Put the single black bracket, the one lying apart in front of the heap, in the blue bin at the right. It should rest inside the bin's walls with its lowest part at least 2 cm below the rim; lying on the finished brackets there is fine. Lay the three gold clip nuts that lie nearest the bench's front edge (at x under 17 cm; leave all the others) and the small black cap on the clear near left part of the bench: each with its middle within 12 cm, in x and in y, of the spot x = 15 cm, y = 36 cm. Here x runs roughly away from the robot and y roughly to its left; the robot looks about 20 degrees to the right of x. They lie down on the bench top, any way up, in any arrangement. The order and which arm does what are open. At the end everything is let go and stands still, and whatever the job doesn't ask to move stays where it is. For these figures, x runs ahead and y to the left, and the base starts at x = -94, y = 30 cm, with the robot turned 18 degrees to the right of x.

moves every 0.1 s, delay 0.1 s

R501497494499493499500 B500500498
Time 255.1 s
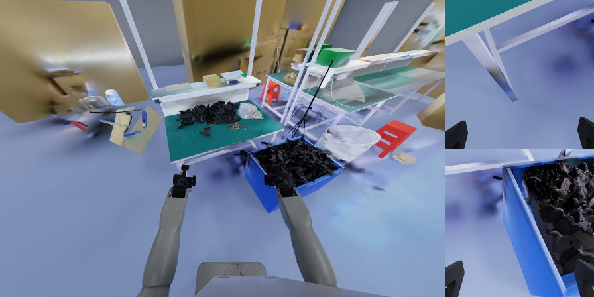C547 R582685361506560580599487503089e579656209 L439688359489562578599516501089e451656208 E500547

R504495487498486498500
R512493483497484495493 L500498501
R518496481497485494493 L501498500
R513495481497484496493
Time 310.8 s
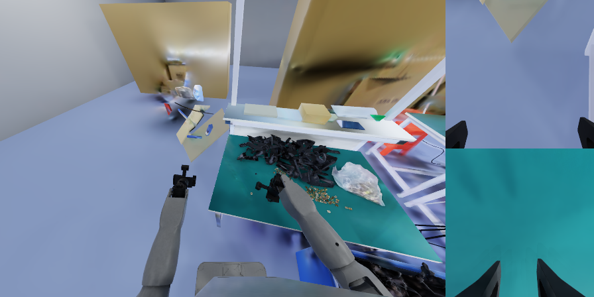C547 R575696324500600500543500590029e607648221 L440686360489562578599516501089e451655209 E500547

R530501482500504500500
R528501481500503500500
R531501482500504500500
R536500484500505499500
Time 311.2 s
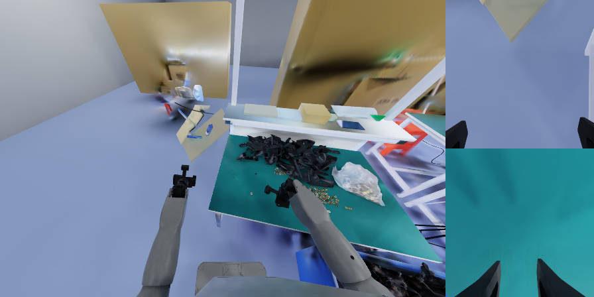C547 R587696317499600500549501587029e610647212 L440686360489562578599516501089e451655209 E500547

R534500484500504499500
R531500483500503499500
R531501482500504499500
R532500483500504499500
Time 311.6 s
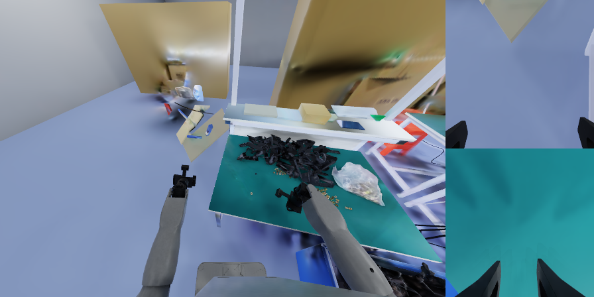C547 R600696311500600500554501584029e615645204 L440686360489562578599516501089e451655209 E500547

R532500483500504500500
R532500483501503500500
R532500483501503499500
R531501482500504499500
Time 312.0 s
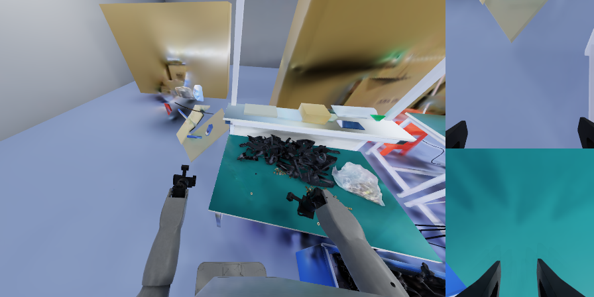C547 R614696305500600500559500581029e618643197 L440686360489562578599516501089e451655209 E500547

R531500483500504499505
R532500484500504499505
R530501485500503500500
R526501486500502500500
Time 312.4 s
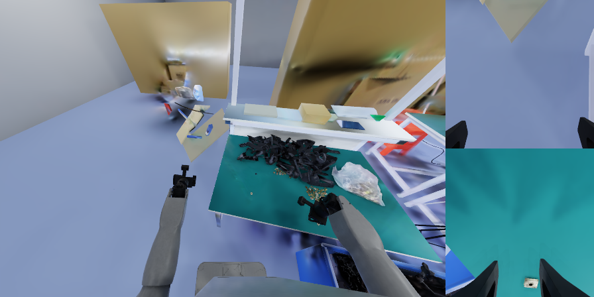C547 R626696298500600500564500577033e620641190 L440686360489562578599516501089e451655209 E500547

R520502489e511491491
R515505492500502499500e510493493
R515506495
R511506495500502500500
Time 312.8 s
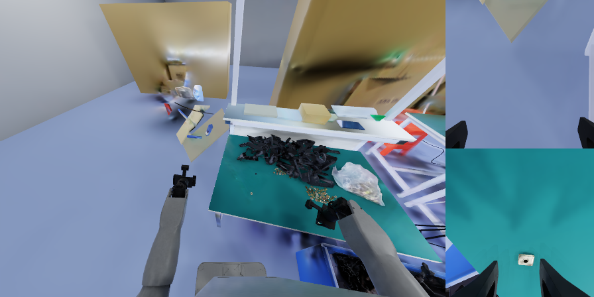C547 R634698294500600500565500576033e623639187 L440686360489562578599516501089e451655209 E500547

R508505496
R507505497500502500500
R505504498
R503504500
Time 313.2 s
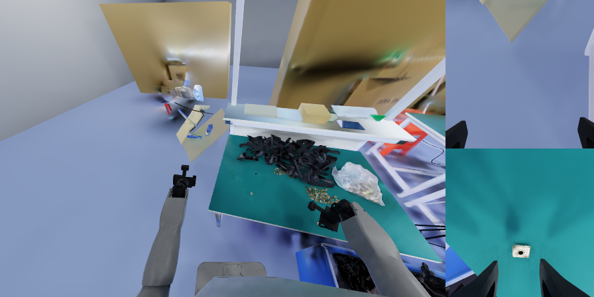C547 R637700293500600500567500574033e623638186 L440686360489562578599516501089e451655209 E500547

R501506501
R500507501
R499505502e502498500
R499501502e504498500
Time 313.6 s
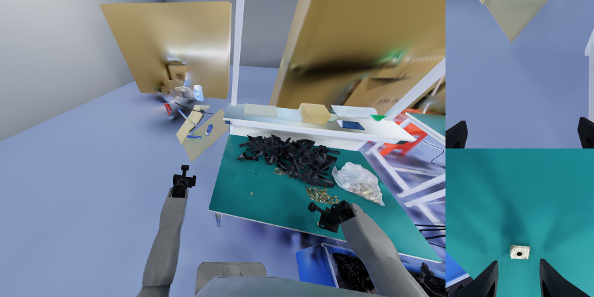C547 R638702292500600500568500574033e622639186 L440686360489562578599516501089e451655209 E500547

hold
R502498502
R502498502
R501498502
R501498502
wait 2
R502501501501505500500
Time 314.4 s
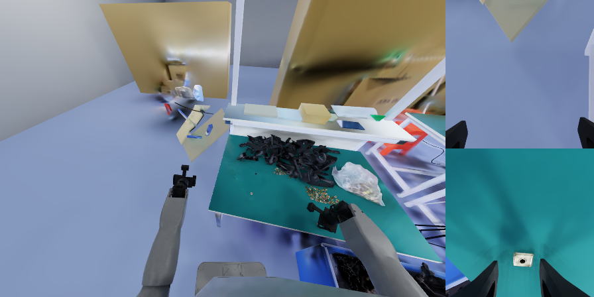C547 R637703292500600500567500574033e623639186 L440686360489562578599516501089e451655209 E500547

R504502500501509499500
R503503500500506500500
R498506499
R497505500
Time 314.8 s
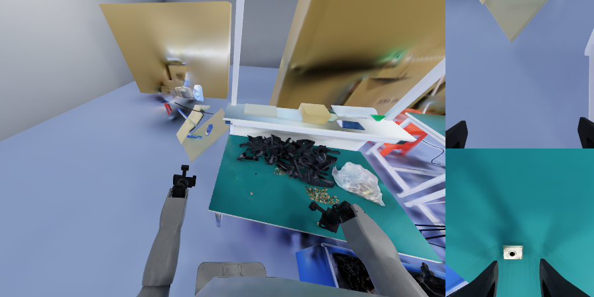C547 R640703292501600500573499568033e622639186 L440686360489562578599516501089e451655209 E500547

R497505501
R498505501e490506502
R498505500e489506501
R496505500
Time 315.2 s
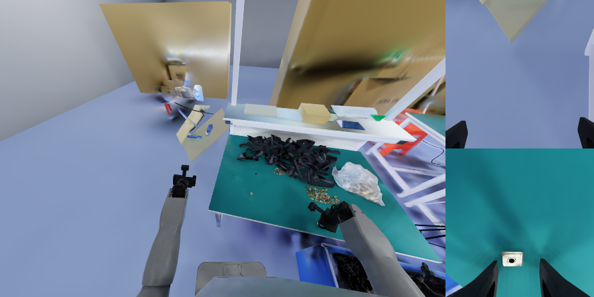C547 R640705292501600500573499568033e620640186 L440686360489562578599516501089e451655209 E500547

R497505499
R500500500
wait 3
R499501500500500500495
R499501500500500500495
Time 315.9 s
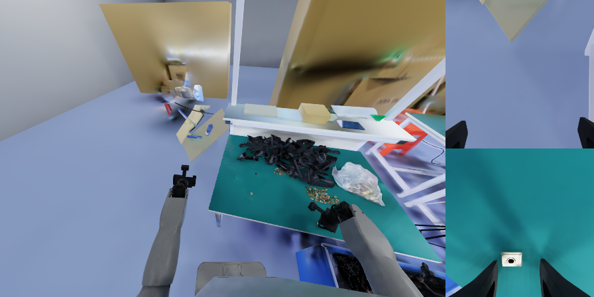C547 R640705293501600500573499568033e619641186 L440686360489562578599516501089e451655209 E500547

R500501500500500500495
R500500500500500500495
R500500500500500499495
R500500500500500499495
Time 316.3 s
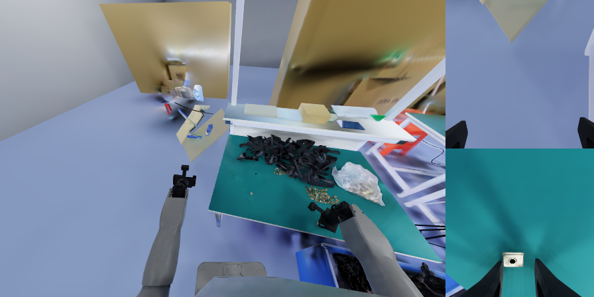C547 R640705292500600500573500568025e619641187 L440686360489562578599516501089e451655209 E500547

R500500500500500500495
R500500500500500500495
R500500500500500500495
R500500500500500500495
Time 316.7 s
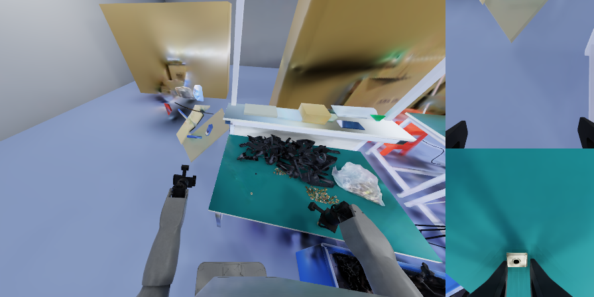C547 R639705292500600500573500568017e619641187 L440686360489562578599516501089e451655209 E500547

R500500500500500500495
R500500500500500500495
R501500500500500500495
R500500500500500500495
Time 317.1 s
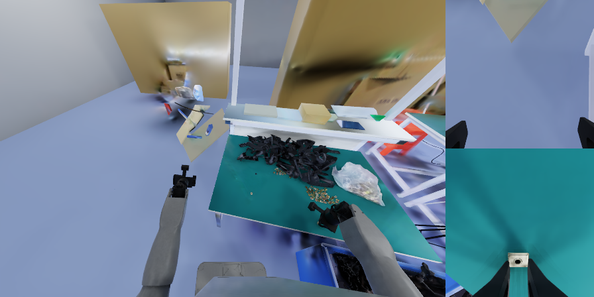C547 R639705292500600500573500568014e619641187 L440686360489562578599516501089e451655209 E500547

R500497500500500500507
R500493500
R500483500
R499475500
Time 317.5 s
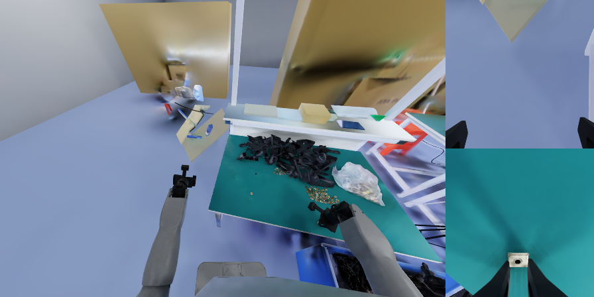C547 R639704293500600500573499568014e619641186 L440686360489562578599516501089e451655209 E500547

R500481499
R503491499
R500499497
R499499497
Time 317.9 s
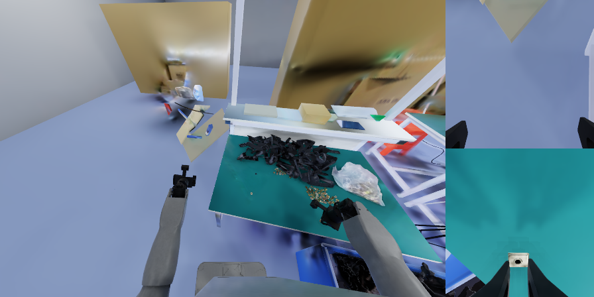C547 R640698294501600501573498568014e622639186 L440686360489562578599516501089e451655209 E500547

R499499497
R499499497
R499499498
hold
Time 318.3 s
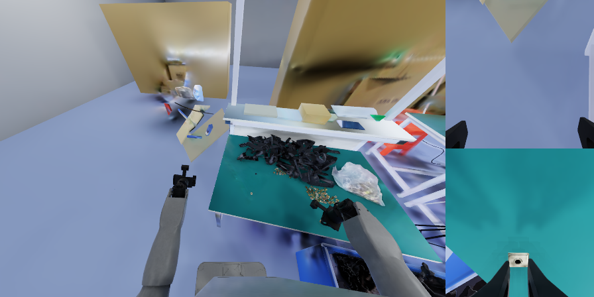C547 R639698293501600501573499568014e622639186 L440686360489562578599516501089e451655209 E500547

hold
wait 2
R490496504500497500500
R480492507500494500500
R470493511501494500500
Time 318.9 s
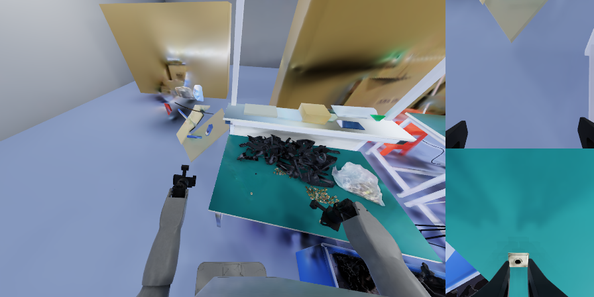C547 R637698293500600500571500570014e622639186 L440686360489562578599516501089e451655209 E500547

R468495514501496500500
R467496516501496500500
R466497516501495500500
R467497516501494500500
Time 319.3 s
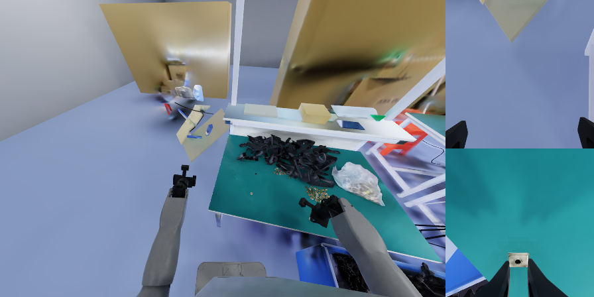C547 R624697297501600500566500575014e621640189 L440686360489562578599516501089e451655209 E500547

R467497516501494500500
R467497517501495500500
R466497517501495500500
R466497516501495500500
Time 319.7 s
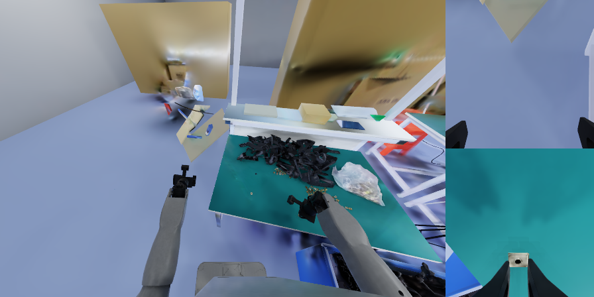C547 R610697302501600500560500580014e619642194 L440686360489562578599516501089e451655209 E500547

R466496516501495500500
R466496516501495501500
R466497517501494501500e483510518
R466497517501495500500e480510518
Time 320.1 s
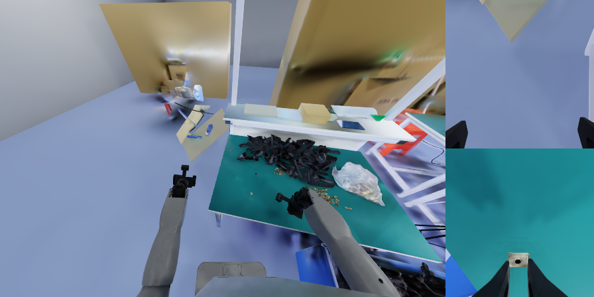C547 R597696307501600500554499584014e616644201 L440686360489562578599516501089e451655209 E500547

R463498516501495501500
R463498515500495501500
R467498517501495500500
R467497518501495500500e478508519
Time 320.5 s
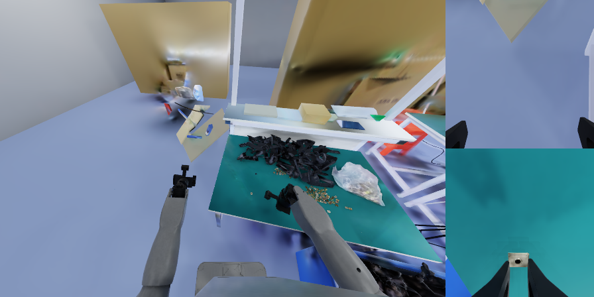C547 R582696311501600500547500588014e609648207 L440686360489562578599516501089e451655209 E500547

R466497517501495500500e474509518
R462499515501494501500
R462499514500494501500
R465498516500495500500
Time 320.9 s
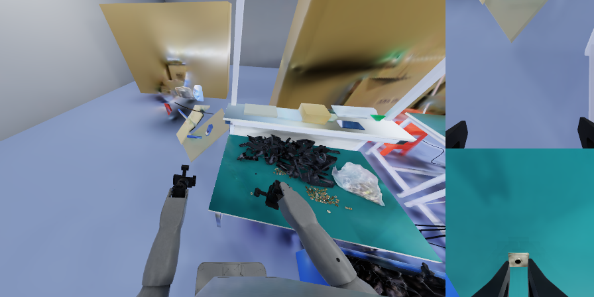C547 R568696316501600500540499592014e601650214 L440686360489562578599516501089e451655209 E500547

R466497518501495500500e471506519
R466498517501495501500e468506516
R464500513500495502500
R475501508500496501500
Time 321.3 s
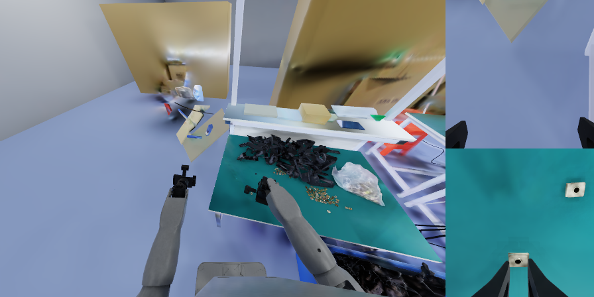C547 R555696322501600501534499594014e592652220 L440686360489562578599516501089e451655209 E500547

R485504508
R490507509501498499500e479503503
R489509507e477503502
R484507504500498501500
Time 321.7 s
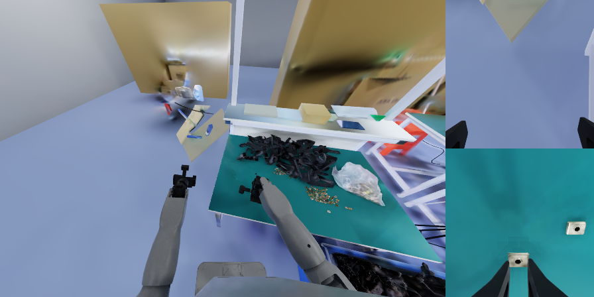C547 R550699325502600501530499595014e586653223 L440686360489562578599516501089e451655209 E500547

R487505503
R495506503
R499505504e488501499
R499506503e487501497
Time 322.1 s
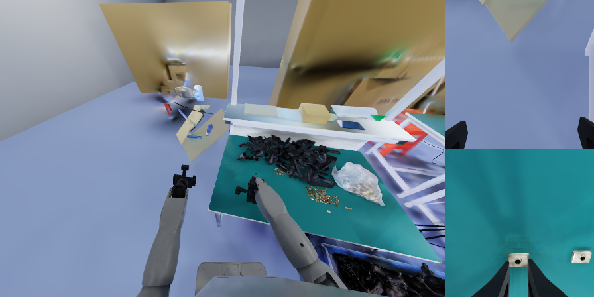C547 R545701325501600500528499596014e581654223 L440686360489562578599516501089e451655209 E500547

R496507502
R495508499
R498505499500499501516
R499502500500499501516
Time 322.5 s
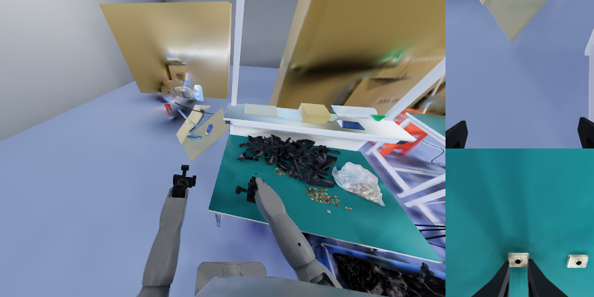C547 R546704326501600501529499596017e579654223 L440686360489562578599516501089e451655209 E500547

R499500500500500500511
hold
hold
hold
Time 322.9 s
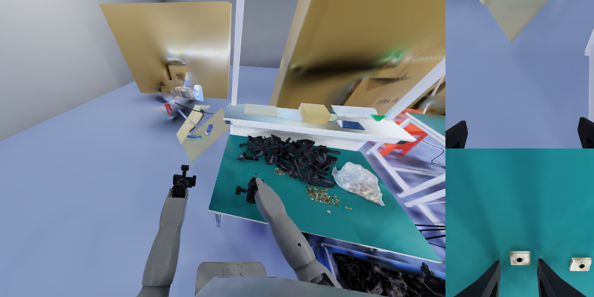C547 R545704326501600501528499596030e579654223 L440686360489562578599516501089e451655209 E500547

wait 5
R504489500500493500500
R508478499500487500500
R522478498500485500500
R536484500501486499500
R543492497501487499500e548491499
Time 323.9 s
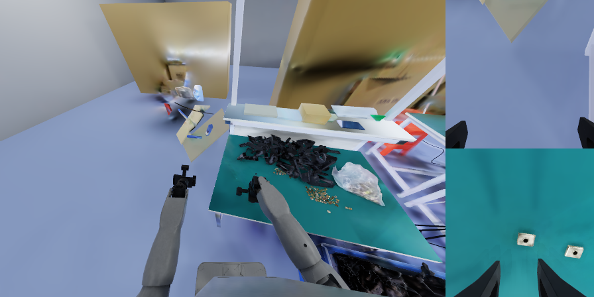C547 R548697325499600501511499599030e585653223 L440686360489562578599516501089e451655209 E500547

R542497495500488499500e551489498
R544500494500487498500
R545501494500488498500
R542501493500488499500
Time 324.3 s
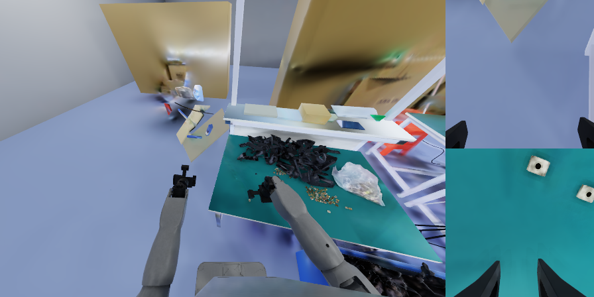C547 R564696323500600501493499600030e602649222 L440686360489562578599516501089e451655209 E500547

R539501493500488499500e549481496
R539501493500487499500e552477498
R546500494500486498500e553474497
R550498496500487498500e548474496
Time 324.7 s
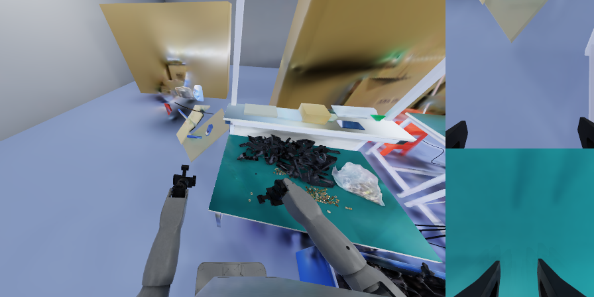C547 R576697320499600500475500597030e617644220 L440686360489562578599516501089e451655209 E500547

R548498495500488498500
R542500494500487499500
R539502492500487499500
R539501492499488499500e537471495
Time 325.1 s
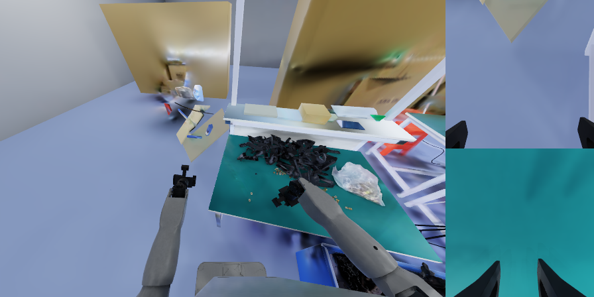C547 R594695320500600501458499591030e632635218 L440686360489562578599516501089e451655209 E500547

R540501491499488499500e538469496
R547499494500487498500
R547498496500488498500
R543500493499488499500
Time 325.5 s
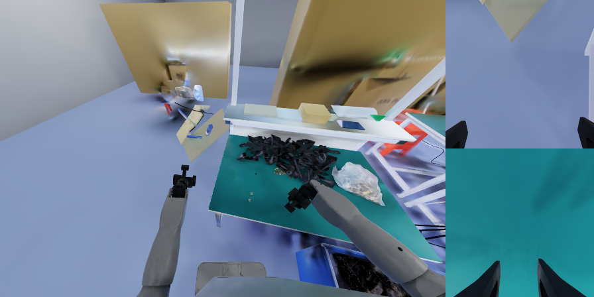C547 R608696317500600501441499581030e644625216 L440686360489562578599516501089e451655209 E500547

R540501492499488500500
R540501491499488499500
R541501492499488499500
R542499494500488499500
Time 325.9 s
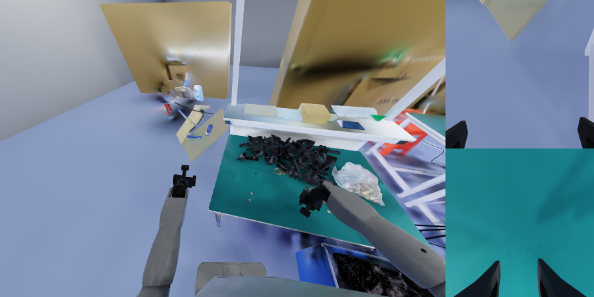C547 R622697314499600500428499569030e653616213 L440686360489562578599516501089e451655209 E500547

R543499494500488498500
R543499492499488498500
R541500492499488499500e521467501
R541499493500488499500e521464503
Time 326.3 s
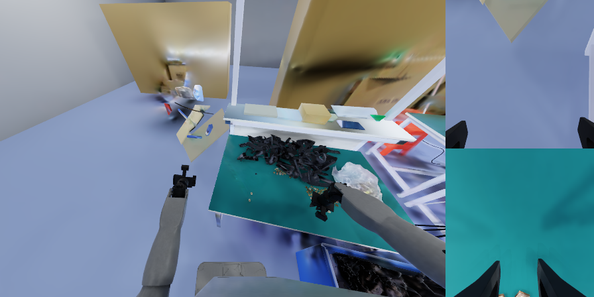C547 R637697312498600500416499555030e659607212 L440686360489562578599516501089e451655209 E500547

R546496494500488498500
R544495497500490498500
R536498496499492498500
R526501494499494499500e511476507
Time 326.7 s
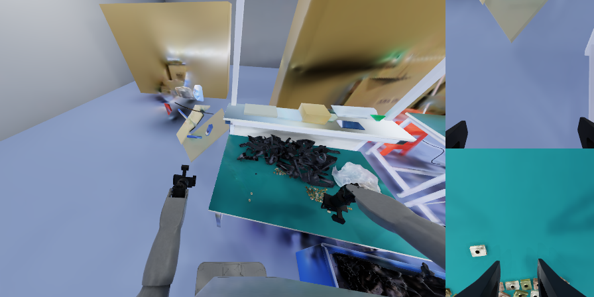C547 R653696311500600501409500540030e666596213 L440686360489562578599516501089e451655209 E500547

R518505495500495500500e509478508
R518503500500494499500
R521497508502496498500
R513499504501497500500
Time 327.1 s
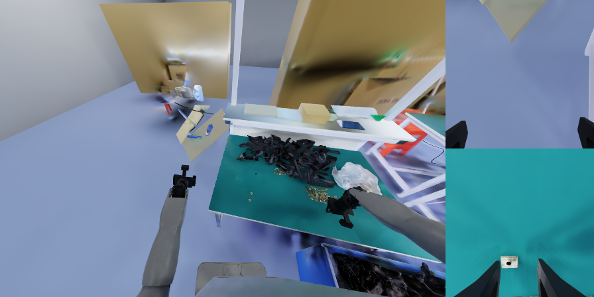C547 R660700308500600499405500532030e668591214 L440686360489562578599516501089e451655209 E500547

R509503499500497500500e504489507
R508503498499497499500e504488508
R507500504
R507496511
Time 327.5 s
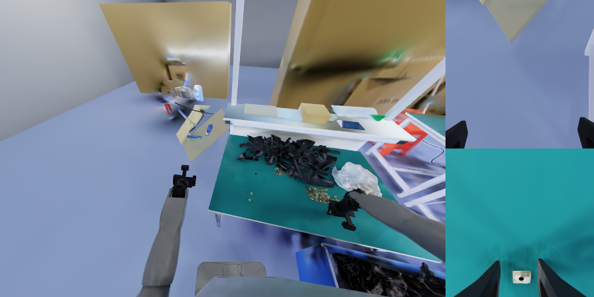C547 R662703306500600497404500528030e669589216 L440686360489562578599516501089e451655209 E500547

R504501507
R501504501e501495505
R499503499e502494505
R500497504
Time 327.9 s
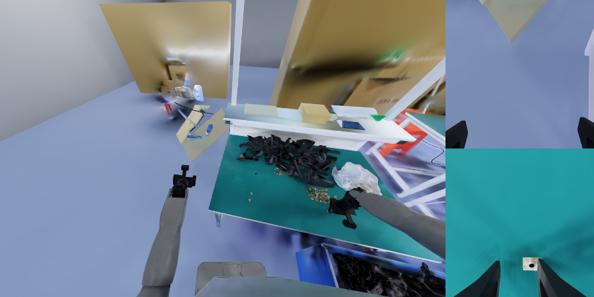C547 R664703307501600499404502528030e669589218 L440686360489562578599516501089e451655209 E500547

R501496505
hold
hold
R500498500501509501500
R500496500501517501500
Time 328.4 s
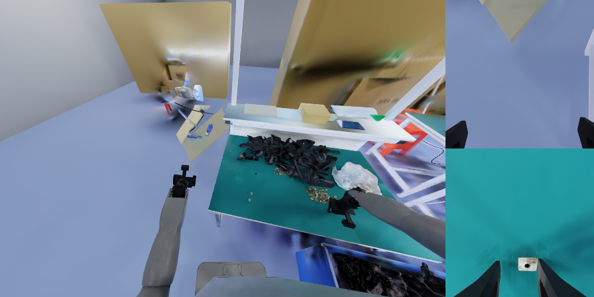C547 R663703308500600499405500530030e669588218 L440686360489562578599516501089e451655209 E500547

R503496499500519499500
R502498497499519499500
R500498497499519500500
R499497498499519500500e502495501
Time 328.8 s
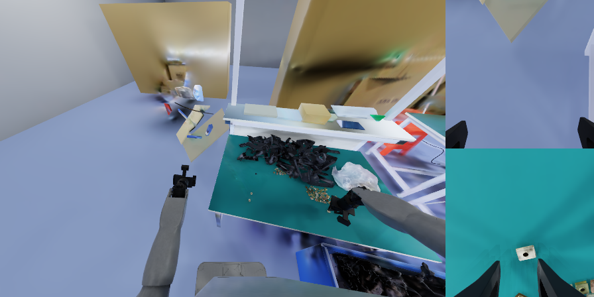C547 R663701309500600500417500556030e669588218 L440686360489562578599516501089e451655209 E500547

R499498498500519500500
R502496501500518499500
R502494503500519499500
R501497500500519500500
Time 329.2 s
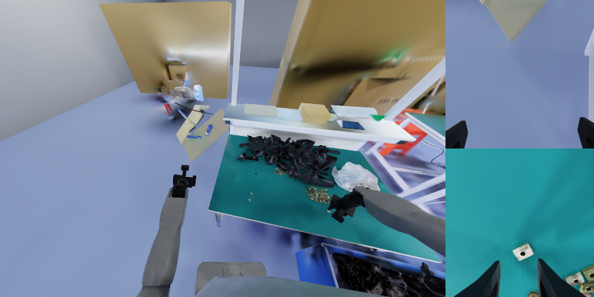C547 R663700309500600500436500577030e669587218 L440686360489562578599516501089e451655209 E500547

R499500498500519500500
R500500496499519500500
R500499498499519500500
R500499499499519500500
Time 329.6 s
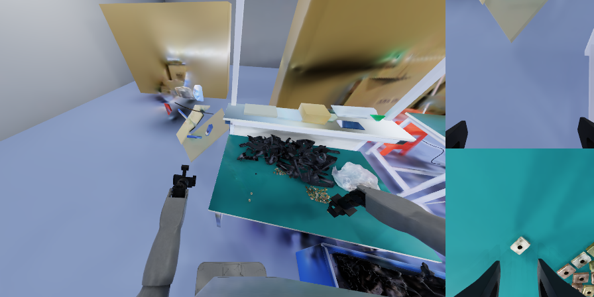C547 R663699310500600501460499592030e669587217 L440686360489562578599516501089e451655209 E500547

R499500499499519500500
R499501498499519500500
R498502498499519500500
R497503498499519500500
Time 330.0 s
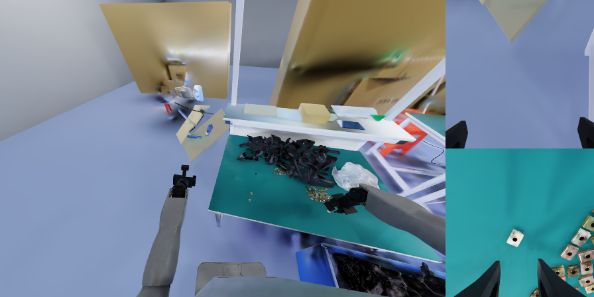C547 R664698310501600501488499599030e669588217 L440686360489562578599516501089e451655209 E500547

R497502499499519501500
R497502499499519501500
R498504499499519500500
R498505499500518500500
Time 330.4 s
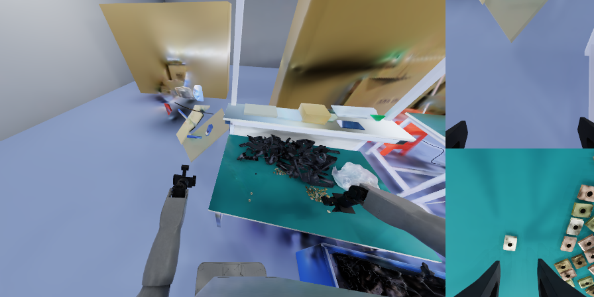C547 R663698311500600501516499599030e668590217 L440686360489562578599516501089e451655209 E500547

R498508498500510500500
R498510498
R499510499
R499507499
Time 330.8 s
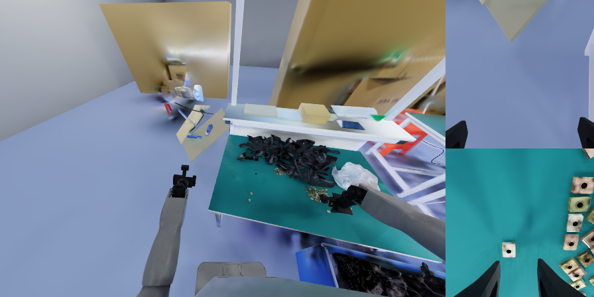C547 R663700311501600501529499596030e667592216 L440686360489562578599516501089e451655209 E500547

R499503500
hold
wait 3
R500499500500492500500
R500498500500484500500
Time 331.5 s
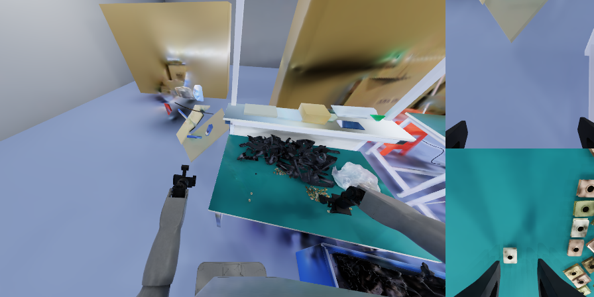C547 R662702311500600501527499596030e667593216 L440686360489562578599516501089e451655209 E500547

R501497499499481500500
R502495500499481500500
R503493502500481500500
R503494501500481500500
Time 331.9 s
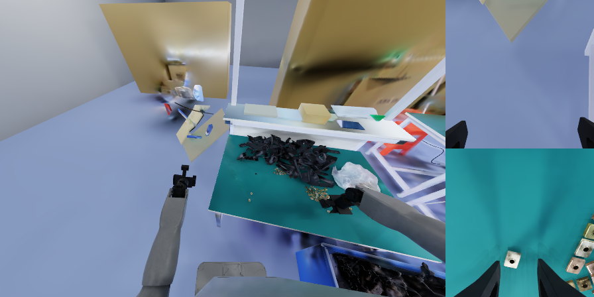C547 R661702311499600500500500600030e667592217 L440686360489562578599516501089e451655209 E500547

R502496499500481499500
R501496499500481499500
R500496500500481500500
R501496501500481500500
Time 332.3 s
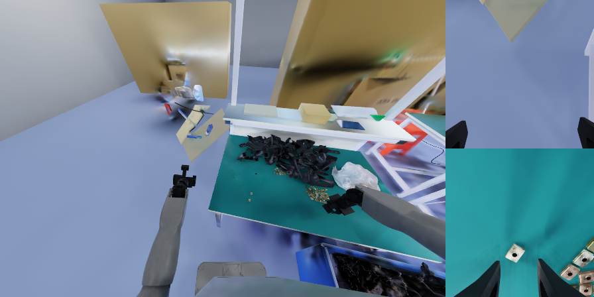C547 R662701310500600500472500596030e668590218 L440686360489562578599516501089e451655209 E500547

R501496501501481500500
R501496500501481500500
R501497499500481500500
R501497499500480499500
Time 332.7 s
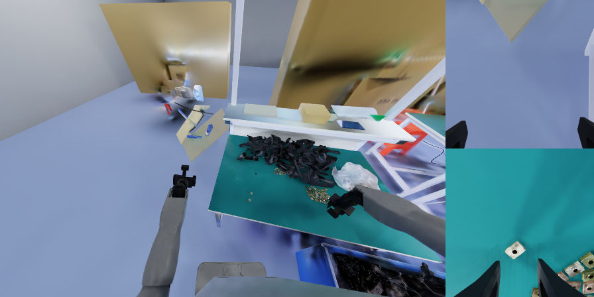C547 R662700310499600500446500584030e669588218 L440686360489562578599516501089e451655209 E500547

R500497500500481500500
R500498499500481500500
R501498499500481500500
R502498498500481499500
